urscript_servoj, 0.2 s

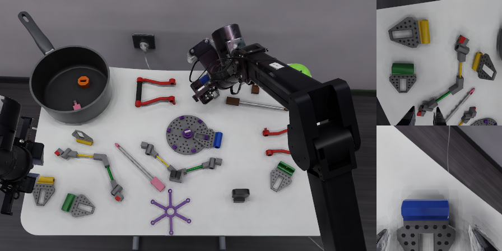R joints 21 142 108 -31 -8 -19, 520 -86 21, 31 27 -91, 65 -76 0, 71. L joints -7 69 49 -54 0 -89, 242 272 154, 21 -4 -98, 97 -14 21, 15. Camera 19 -13 841, 42 -2 -91, 0 -100 2
servoj([0.3623, 2.4817, 1.8847, -0.5374, -0.1356, -0.3348]) # right
rq_move(48) # right
servoj([-0.1302, 1.2129, 0.8556, -0.9445, -0.0044, -1.5521]) # left
rq_move(211) # left

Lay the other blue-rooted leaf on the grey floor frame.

servoj([0.3634, 2.4915, 1.8801, -0.5272, -0.1307, -0.3410]) # right
rq_move(47) # right
rq_move(207) # left
